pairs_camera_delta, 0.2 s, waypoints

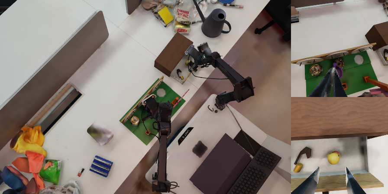R 297 -227 1512, -33 -5 94, 64 -75 18, 48. L 25 45 1288, -38 -41 83, 82 -56 10, 4. Camera 1498, 0 -24 -97

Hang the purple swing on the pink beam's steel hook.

R: position x=+0 y=+0 z=+0 grip=+1 | L: position x=+24 y=+7 z=+12 rotation rx=+0.0 ry=-1.5 rz=-4.2 grip=-4
